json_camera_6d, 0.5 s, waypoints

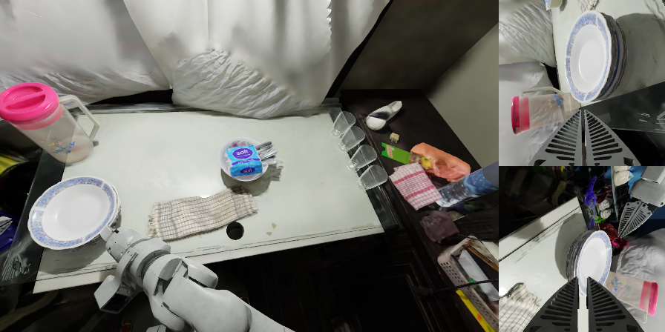R -351 166 544, -76 -9 65, -47 -62 -63, 14. L -611 140 532, 14 -47 87, -25 84 49, 2. Base. Camera 729, 14 -49 -86
{"right": {"position": [-0.351, 0.166, 0.544], "rotation": [-0.456, 0.781, -0.426, -0.466, -0.618, -0.633], "gripper": 0.014}, "left": {"position": [-0.611, 0.140, 0.532], "rotation": [0.960, 0.281, -0.002, -0.245, 0.839, 0.486], "gripper": 0.002}, "base": [0.000, 0.000, 0.000]}

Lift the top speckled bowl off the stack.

{"right": {"position": [-0.352, 0.167, 0.543], "rotation": [-0.455, 0.782, -0.425, -0.466, -0.616, -0.635], "gripper": 0.015}, "left": {"position": [-0.600, 0.131, 0.551], "rotation": [0.957, 0.289, -0.001, -0.253, 0.841, 0.479], "gripper": 0.002}, "base": [0.000, 0.000, 0.000]}
